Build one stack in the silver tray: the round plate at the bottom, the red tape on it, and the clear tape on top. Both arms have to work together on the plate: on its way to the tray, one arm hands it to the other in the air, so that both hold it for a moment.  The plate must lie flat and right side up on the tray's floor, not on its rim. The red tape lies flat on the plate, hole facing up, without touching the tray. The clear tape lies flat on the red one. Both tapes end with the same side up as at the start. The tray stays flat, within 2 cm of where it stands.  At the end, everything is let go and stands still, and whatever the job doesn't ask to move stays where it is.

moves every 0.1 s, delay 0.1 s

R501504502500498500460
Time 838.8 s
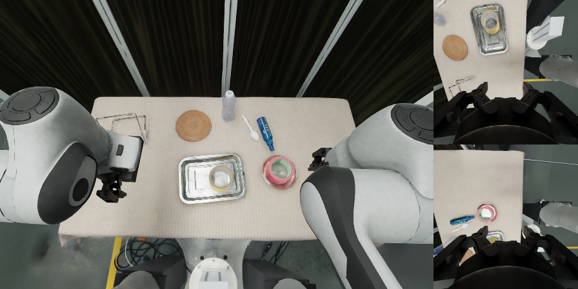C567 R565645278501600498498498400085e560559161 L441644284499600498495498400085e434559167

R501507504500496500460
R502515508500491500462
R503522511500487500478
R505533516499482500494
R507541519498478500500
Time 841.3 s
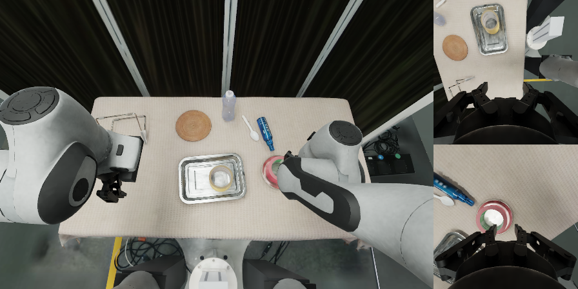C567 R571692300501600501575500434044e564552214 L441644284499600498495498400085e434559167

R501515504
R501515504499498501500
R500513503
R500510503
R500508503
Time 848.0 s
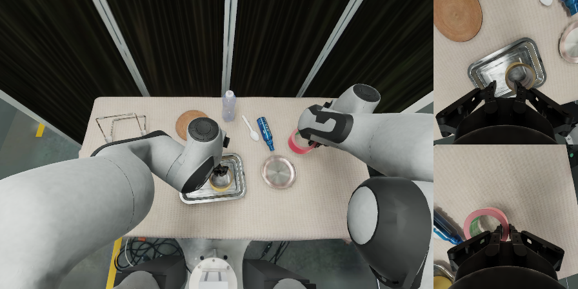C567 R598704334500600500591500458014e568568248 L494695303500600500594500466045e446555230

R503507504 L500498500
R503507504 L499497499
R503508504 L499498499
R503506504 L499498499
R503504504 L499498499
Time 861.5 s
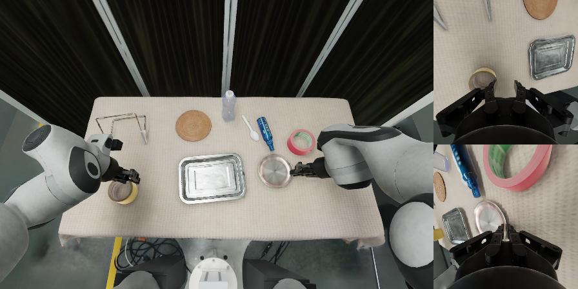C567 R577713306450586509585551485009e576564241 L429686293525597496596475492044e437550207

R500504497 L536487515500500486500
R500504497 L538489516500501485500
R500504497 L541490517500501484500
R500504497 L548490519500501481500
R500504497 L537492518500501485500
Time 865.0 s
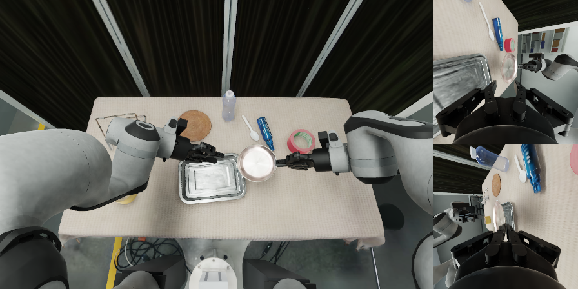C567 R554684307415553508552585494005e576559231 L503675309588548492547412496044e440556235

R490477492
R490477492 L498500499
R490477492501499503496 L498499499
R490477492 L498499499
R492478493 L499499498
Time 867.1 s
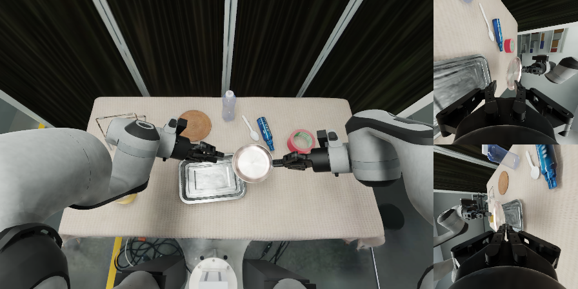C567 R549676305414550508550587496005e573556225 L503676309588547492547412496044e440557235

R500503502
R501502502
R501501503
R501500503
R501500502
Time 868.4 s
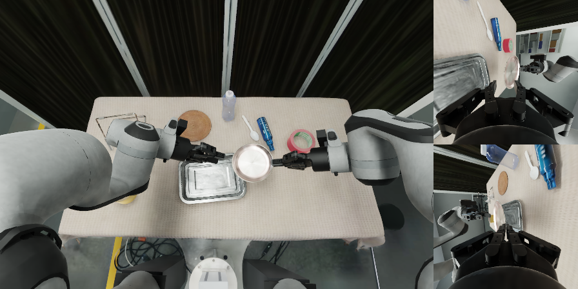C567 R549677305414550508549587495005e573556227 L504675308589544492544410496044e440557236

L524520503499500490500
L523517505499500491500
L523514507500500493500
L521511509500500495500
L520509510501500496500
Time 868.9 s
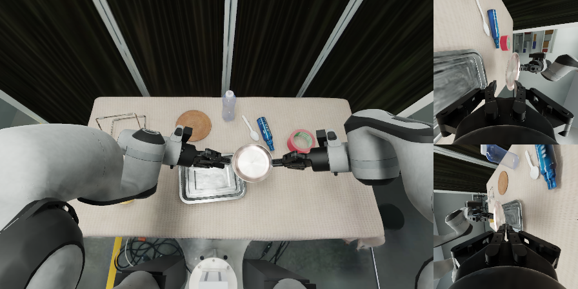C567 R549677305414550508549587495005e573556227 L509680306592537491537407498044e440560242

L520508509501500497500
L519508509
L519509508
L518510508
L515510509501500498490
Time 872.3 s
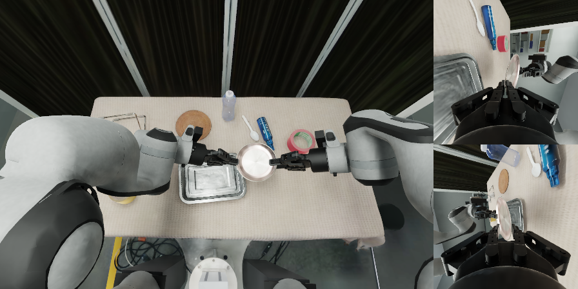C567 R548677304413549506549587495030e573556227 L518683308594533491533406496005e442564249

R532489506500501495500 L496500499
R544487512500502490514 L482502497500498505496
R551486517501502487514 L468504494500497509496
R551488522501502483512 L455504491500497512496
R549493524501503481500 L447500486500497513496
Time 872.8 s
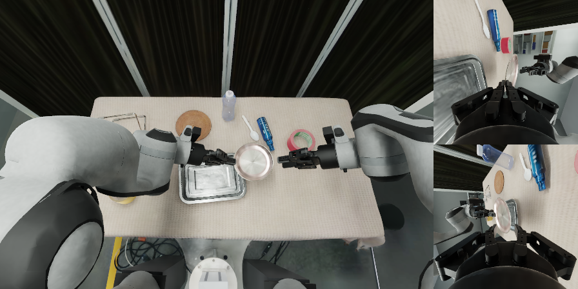C567 R557676306417556504555583495044e574556226 L514687309592538493538407497005e442563248

R540497522501503482500 L450494484499498512496
R537502523501502481500 L450492482499498513496
R535506524500502479500 L449492481499498513496
R531506523500502481500 L455492482499499512496
R531506526500501480500 L454496481499499512496
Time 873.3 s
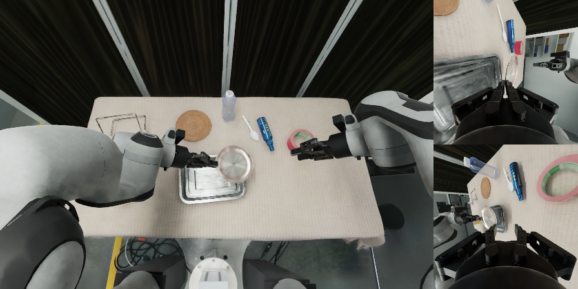C567 R569676313431572504572569493044e573556225 L498690308585552498552415498004e440560242

R534507528500501479500 L452500481499499512496
R532507525500501482500 L459500482499499511496
R534509529500502480500 L468507484499499508496
R538512532500502478500 L478513486499500505496
R542514537500502475500 L486510487499501503496
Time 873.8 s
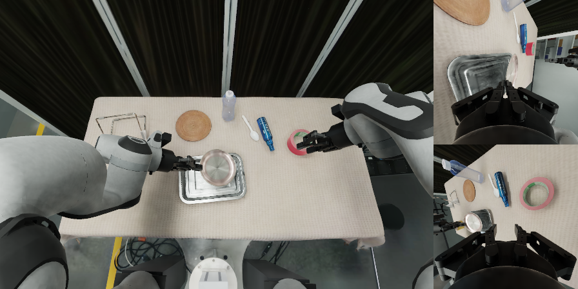C567 R577678319450587502586550493044e572556227 L485693306578563501563422500004e438557237

R543515540500501474500 L491506489
R543519541500501474500 L493503491
R543522540500501475500 L494501493
R535519531500501483500 L495501493
R531521527501502486500 L495500494
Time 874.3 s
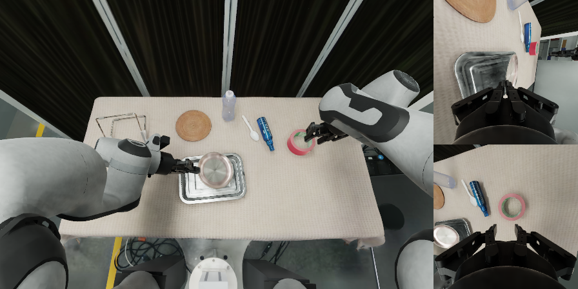C567 R589683329480598500598520492044e572559233 L483695304576564501564424501004e438557237

R530521523501502488500 L496500495
R530520522501502488500 L498498497
R524514518501501491500 L500497498
R520512517502501492500 L501497499
R519511515502501493500 L501497499
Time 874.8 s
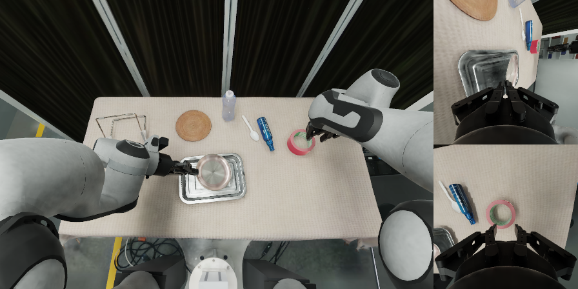C567 R594690334492600498599508492044e572563240 L482696303576565500565424500004e438557237

R518510514502501494500 L501498500
R518510513502501495500 L501498500
R518510513502501495500
R517510513502501495500
R516510512502501496500
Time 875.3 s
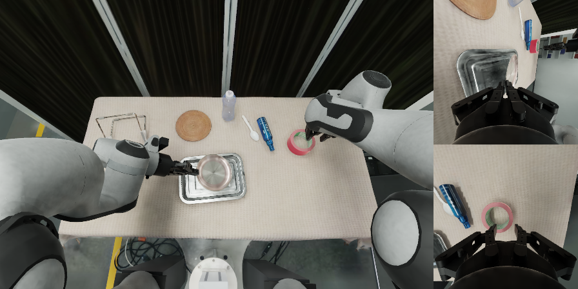C567 R596694336496600498600504492044e572565243 L482695302577564500564423500004e438557237

R514509511502501496500
R514506511502501497500
R514503510503501497500
R514501510503501497500
R514500510503501497500
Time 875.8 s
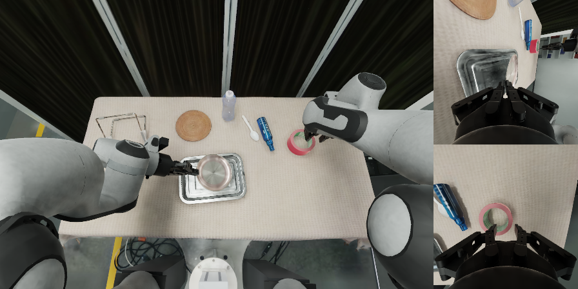C567 R596697336498600497600502492044e572566245 L482695302577564500564423500004e438557237

R514500509502501497500
R511500507
R507501505
R503501504
R500501502
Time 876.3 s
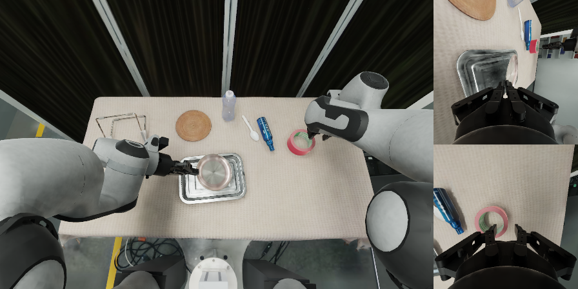C567 R600697338500600499600500491044e573566246 L482695303577564500564423500004e438557236

hold
hold
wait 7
R500510499 L502509500
R501521499 L504518500
R501531499 L505524500
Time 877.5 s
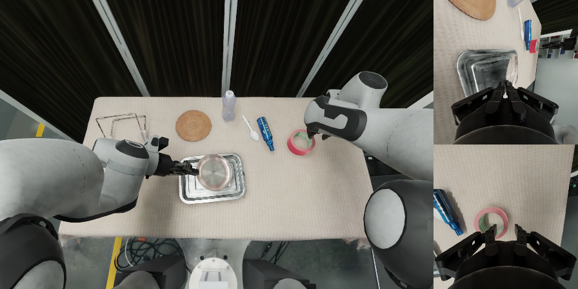C567 R600697339500600499600500491044e573567247 L482695302577564500564423500004e438557237

R501538499 L505529501
R501536499 L505533503
R500530500 L505534505
R500518501501500501460 L504533508
R500509502501500501460 L504531511
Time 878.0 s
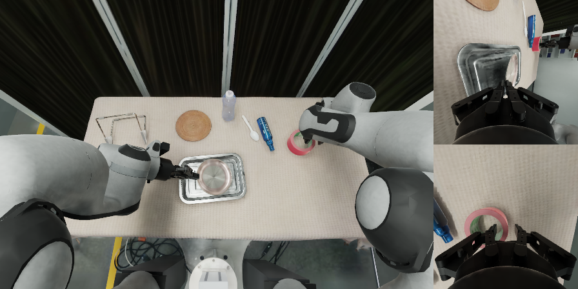C567 R600708338501600499600499491043e574571251 L482701300577563498563423500004e438559241

R500502502501500501460 L504528512
R499499502501500501475 L505527513
R499499501501500501486 L505522512501499501514
R499498500501500501486 L504519512
R499497500501500501486 L504517511501499501518
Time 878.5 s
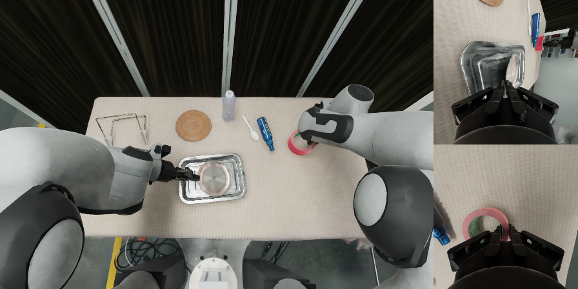C567 R600710338501600499600499491014e574572252 L482705300577563498563423500009e438562245

R499497499 L503516510501499501508
R499492499 L503515510
R499487499 L502514510
R496476498 L497509509
R494465497 L492501506
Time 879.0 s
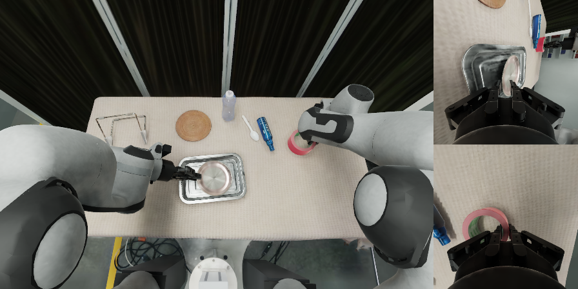C567 R600709338501600499600499491014e574572252 L482707301577563499563423500022e438562247

R484456492 L488492504
R474452486 L484485503
R475462485 L485485501
R468470479 L483471498
R464478475 L483459496499501501500
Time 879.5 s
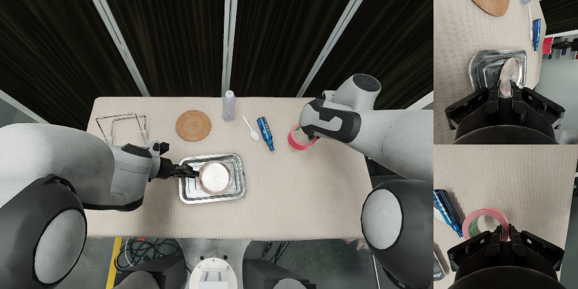C567 R596698339501600501600499491014e572567246 L480706304577564501564423500022e437562246

R462483474 L482451493
R457487472 L471455488498500506522
R454489471 L461463482498500510522
R452491470 L453471477498499513521
R465492476 L462480479498499511509
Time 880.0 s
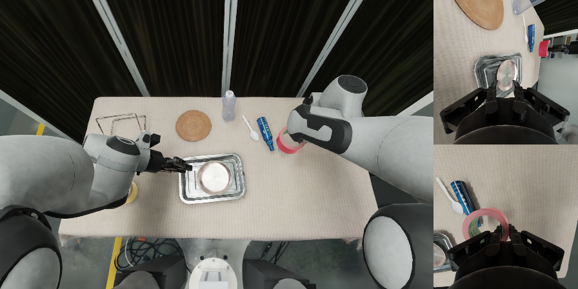C567 R582694333500600499600500491014e567562240 L472695305573568500568427498040e436557236

R465492476 L460488479498499513500
R465492476 L458493479497499515500
R460493475 L451497479497499518500
R467493478 L461496482498498514500
R465492477 L459495482499498514500
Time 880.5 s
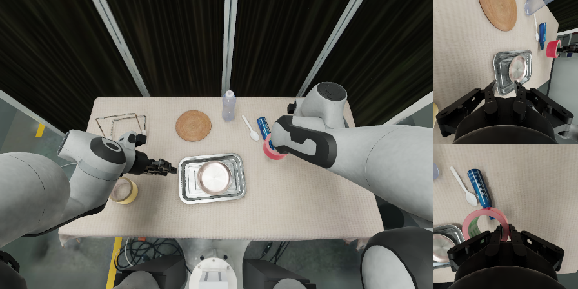C567 R568694327500600499600500491014e564559235 L458692302562579500579438498044e435553226

R464492477 L456495481499499515500
R460492475 L450495479498499517500
R468492478 L460494482498498514500
R466493477 L459494482499498514500
R465493477 L457495481499498515500
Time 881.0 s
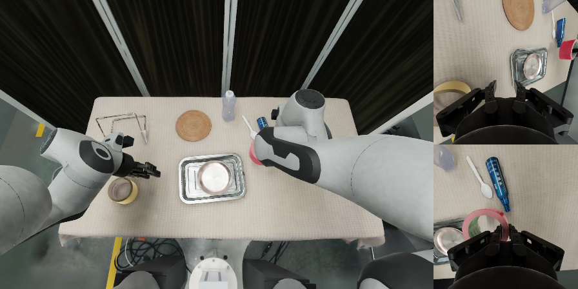C567 R554694322500600499600500491014e560557232 L443692299548588500588452498044e434552220

R461493475 L451496480499498518500
R469493479 L461495482499498514500
R467493478 L460495482500498514500
R467493478 L458495481500498515500
R462493476 L451496480500498518500
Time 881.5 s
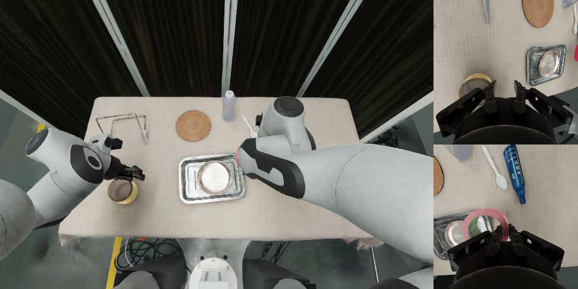C567 R541694316500600499600500491014e557556229 L429692296532595499595468498044e434551215

R470493479 L461496482500497514500
R469493478 L461495482500497514500
R468494478 L459495482500498516500
R464494477 L453496481500498518500
R472494480 L464496484500498514500
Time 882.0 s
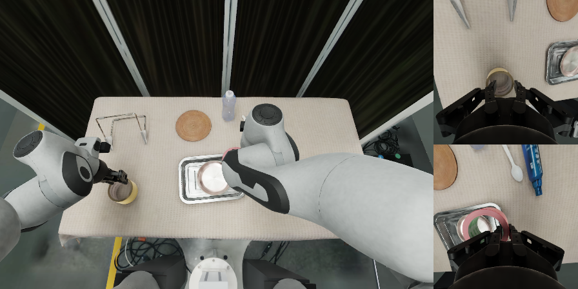C567 R528694310500600499600500491014e554556226 L413692293515599499599485498044e433551212

R470498480 L471501485500498511500
R472501480 L479506487500498510500
R476502482 L484508488500498509500
R478508483 L490507490500498506500
R482511486 L495505492500498504500
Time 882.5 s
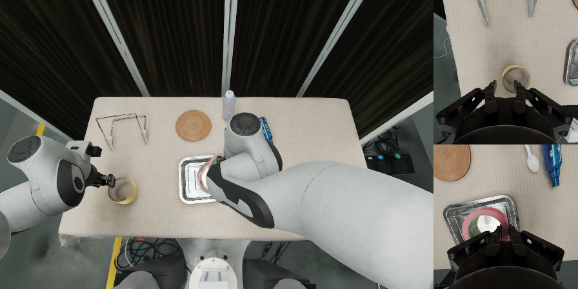C567 R516695305500600499600500491014e552555225 L403692290503600500600497498044e433551212

R486514489 L496504493500498503500
R490513492 L497503494500499503500
R494514495 L497503494499499503500
R496514497 L497503494499499503500
R497514497 L498503494
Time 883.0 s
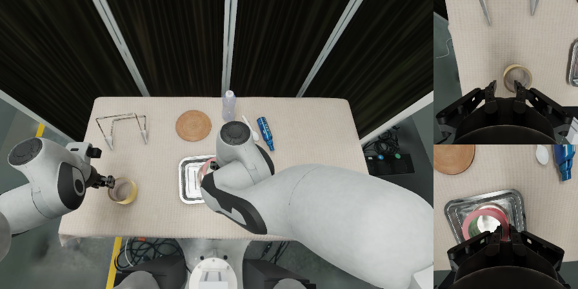C567 R511698302500600500600500491014e550556227 L402693290502600500600498499044e433551212

R497514497 L499502496
R497511497 L500501498
R498511498
R498510498
R499509499
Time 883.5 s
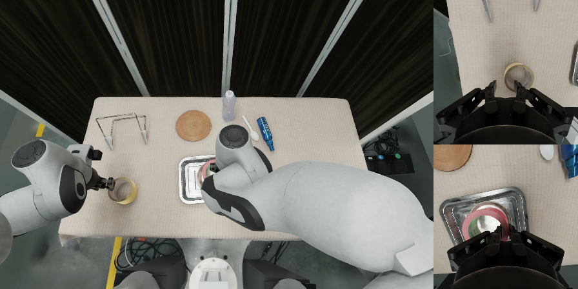C567 R511702302500600500600500491014e550558230 L402694288500600500600500500044e433551212

R499507499
R499505499
R500503499
hold
hold
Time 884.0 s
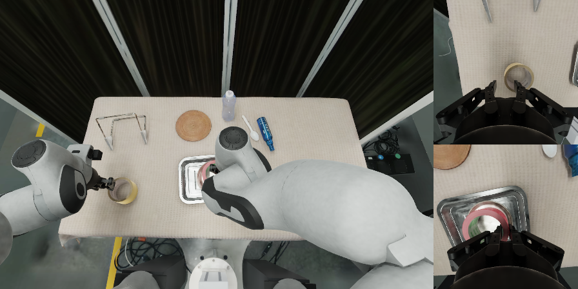C567 R511704302500600500600500491014e549558231 L402694288500600500600500500044e433551212

hold
hold
hold
hold
hold
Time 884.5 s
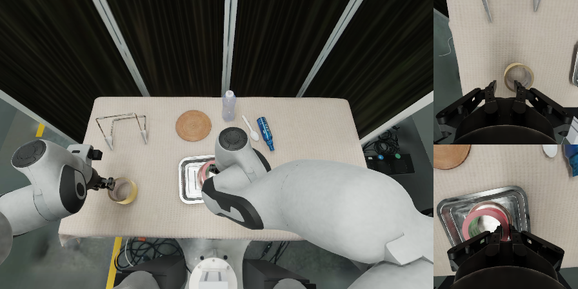C567 R511704301500600500600500491014e549558231 L402694288500600500600500500044e433551212

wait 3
R496500502 L500510501
R493501503 L500521501
R493501503 L500531501
R494501503 L501541500
R496503504 L501542499
R497505504 L501539498
R498507504 L501529499498500499460
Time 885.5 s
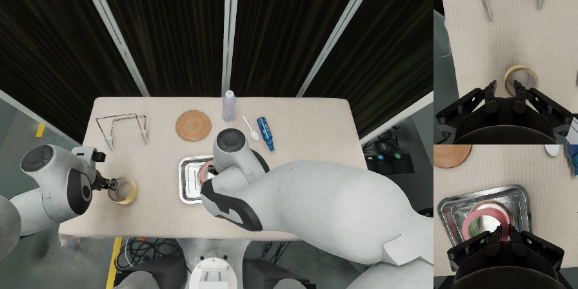C567 R509704301500600500600500491014e549559232 L402701289499600501600501500044e430552218

R498509504 L501519500499500499460
R498509504 L500511501499500499460
R498509504 L500506502499500500472
R498508504 L500505502499500500486
R498507504 L500504501499500500490
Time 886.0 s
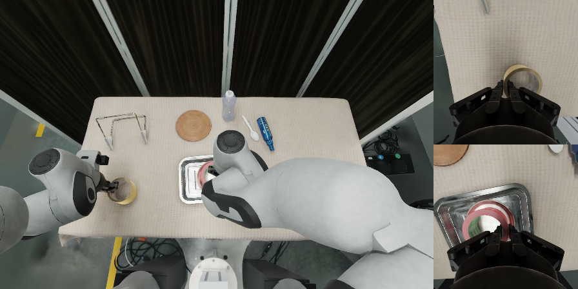C567 R509707301500600500600500491014e548560234 L402705288499600500600501499010e428553224

R498505504 L500504500499499499490
R498503504 L500503500499499499490
R498503503499500500524 L500499500
R498503503499500500524 L500494500
R498503503499500500524 L500481500
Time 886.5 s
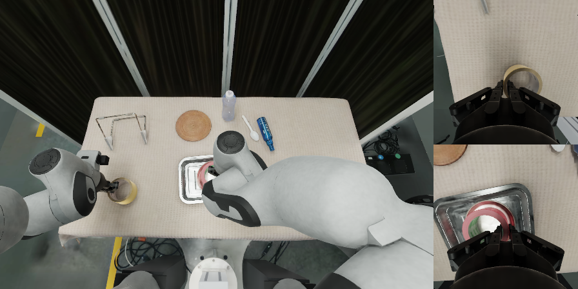C567 R509708301500600500600500491020e548560235 L402705288499600500600501499010e429553223

R499503502499500500513 L501470500
R499499501 L504457499
R500494499 L507448499
R501491499 L509454498
R502480497 L519455499
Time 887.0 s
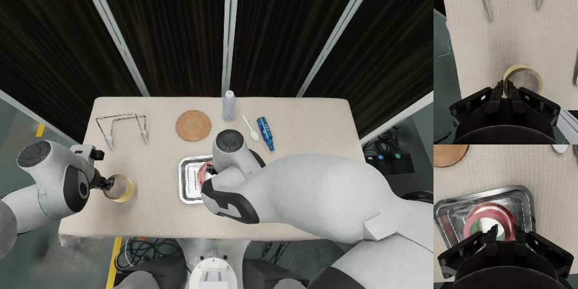C567 R509709303500600500600500491038e548560235 L402693289499600500600501500010e433551213

R503469496 L529458500
R508458492 L542468502
R513450487 L550475504
R515452485 L548483503
R522455479 L550491502500500497490
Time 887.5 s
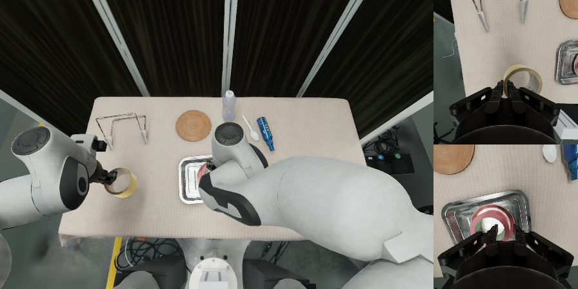C567 R509701304501600500600499490038e549558231 L411682291497600500600503499010e439550200

R528460473 L552497502500499496490
R532464470 L554500501500499496490
R537468466 L557501501499499496490
R541471464 L557500501499499497490
R544474462 L556500501499499497490
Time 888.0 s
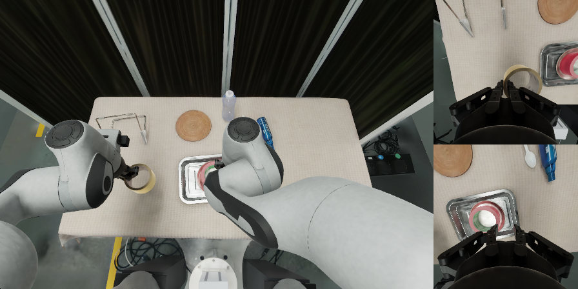C567 R517689299501600500600499490038e553553216 L427680294497600501600503499010e442551198

R546475461 L556500503499499496490
R546476461 L556499504499499496490
R545477461 L555499506499499496490
R544478461 L556499508499498496490
R544478461 L558501508498498496490
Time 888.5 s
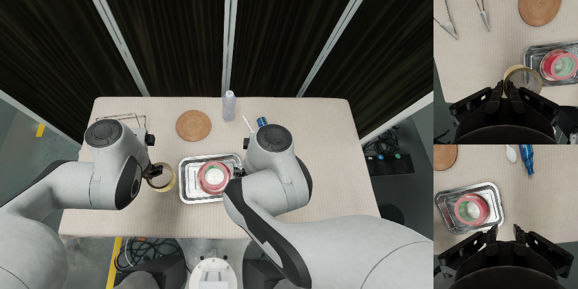C567 R532683291502600499600498491038e558550200 L445680296496600502600504499010e443551198

R543479461 L558502508497499495490
R541480462501499503500 L559505509496499495490
R539481463501499503500 L559506509496499495490
R537483464 L559507509495498495490
R533485467 L560509508495499495490
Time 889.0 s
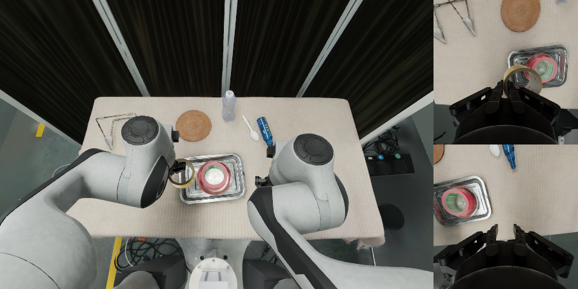C567 R546676282501600498599499490038e562552184 L463679298496600504600504499010e445551200

R530487469 L558511508495499495490
R526489473 L551511507495499496490
R520492477 L543515507496499496490
R516495480 L535517506496499497490
R512497483 L529518506497500498490
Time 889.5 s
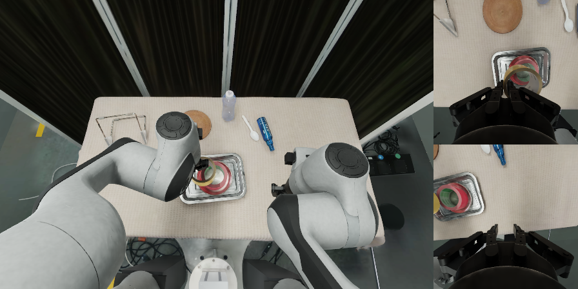C567 R555672276500600499599500489038e563555171 L480680300498600503600502500010e446551208

R510498484 L524516506497500498490
R508499486 L521517506498500498490
R507499487 L517516505498500498490
R506500487 L515516504
R506500487 L514516503
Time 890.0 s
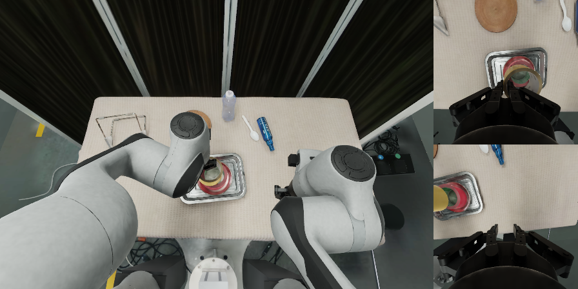C567 R556672275500600499599500489038e563556169 L485684301498600502600502500010e446551214

R506500487 L513513503
R505499489 L512514503
R503497493 L510514503
R501496497 L509513503
R499497500 L509511502
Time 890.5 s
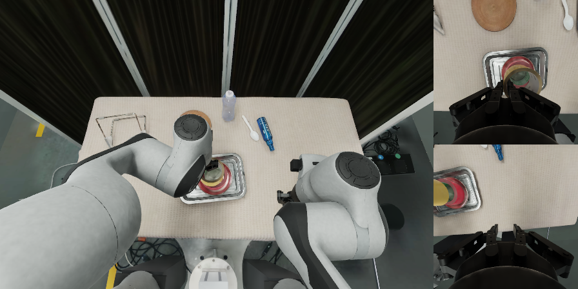C567 R558672271500600499600500491038e563557165 L486687302498600501600502500010e446552218

R498498502 L509509502
R498500502 L508508502
R498501502 L508507503
R498502502 L508507503
R498502502 L507506502
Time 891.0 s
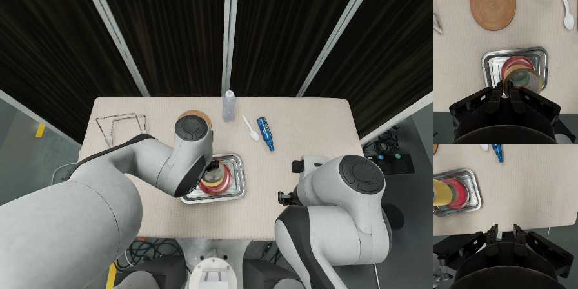C567 R558671271500600500600500491038e563558163 L487688302499600501600501500010e446552220

R498502502 L505505502
R498502502 L503503501
R498502502
R499502502 L498499501
R499501502 L497498500
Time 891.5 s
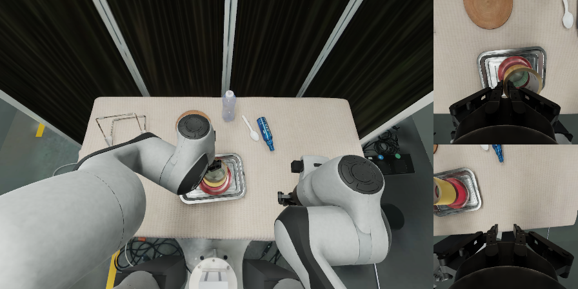C567 R558671271500600500600500492038e563558163 L489690302500600499600500500010e446553223

R499501503 L497498500
R499500503 L498498499
R499499503 L499498499
R499499502 L499498499
L499498499
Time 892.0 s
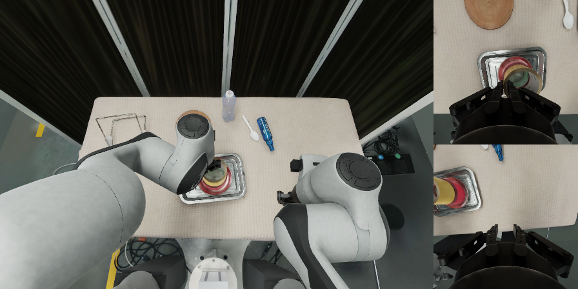C567 R558672272500600499600500492038e563557165 L489690302500600499600500500010e446553223

L498498499
L498498499
L498498499
L500500502
L501502505
L502504505
L502507504
L503510503
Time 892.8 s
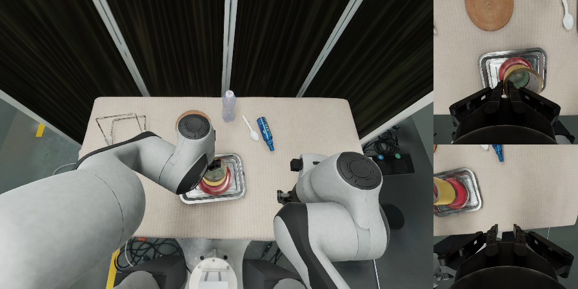C567 R558671272500600499600500491038e563557165 L488690303499600501600501500010e446553223

L503512502
L503513501
L504513500
L504511500498500499528
L504510500498500499528
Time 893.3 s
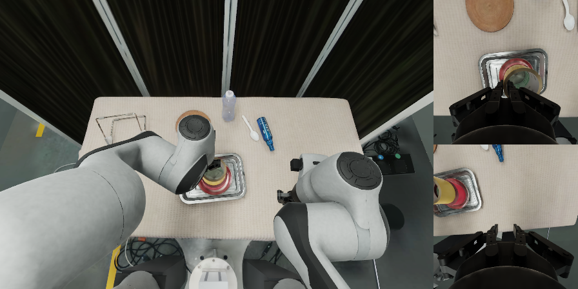C567 R558671272500600499600500491038e563557165 L488691303499600501600501499010e446553224

L504509500498499499528
L504509501498499499518
L504494501498499499507
L503478501
L500455497499500499523
